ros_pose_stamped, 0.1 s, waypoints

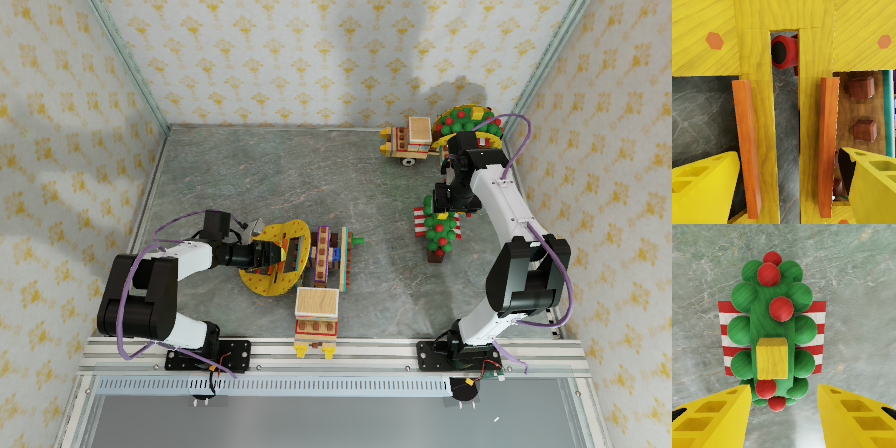R 332 -294 156, 19 -7 -98, -5 -100 6, 44. L 242 159 47, 19 -77 -61, -17 -64 75, 67. Camera -165 3 954, 49 -1 -87, 0 -100 1
right_pose: {position: {x: 0.3321, y: -0.2943, z: 0.1559}, orientation: {x: 0.995, y: -0.020, z: 0.097, w: 0.032}}
right_gripper: {position: 0.0440}
left_pose: {position: {x: 0.2418, y: 0.1591, z: 0.0469}, orientation: {x: 0.896, y: -0.038, z: 0.126, w: 0.425}}
left_gripper: {position: 0.0673}

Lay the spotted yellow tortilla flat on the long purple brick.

right_pose: {position: {x: 0.3473, y: -0.2841, z: 0.1768}, orientation: {x: 0.991, y: -0.027, z: 0.132, w: 0.005}}
right_gripper: {position: 0.0436}
left_pose: {position: {x: 0.2468, y: 0.1561, z: 0.0441}, orientation: {x: 0.897, y: -0.041, z: 0.143, w: 0.417}}
left_gripper: {position: 0.0679}
